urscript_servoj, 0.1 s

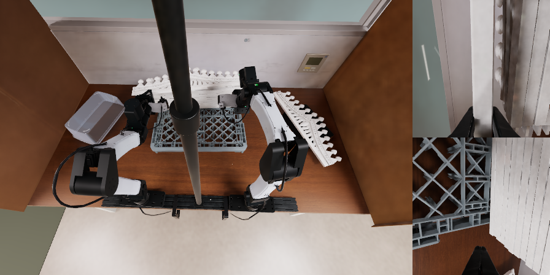R joints 11 93 89 -55 -4 -84, 398 -159 241, 49 16 -86, 86 8 50, 0. L joints 0 78 36 39 -2 90, 430 242 267, 100 0 -7, -7 -1 -100, 12. Camera -145 -47 863, 50 2 -86, 5 -100 0
servoj([0.1953, 1.6246, 1.5480, -0.9596, -0.0628, -1.4669]) # right
rq_move(255) # right
servoj([-0.0062, 1.3618, 0.6216, 0.6743, -0.0323, 1.5632]) # left
rq_move(221) # left

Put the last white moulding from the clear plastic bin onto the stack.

servoj([-0.0522, 1.3873, 0.6728, 0.7098, -0.0167, 1.5560]) # left
rq_move(255) # left
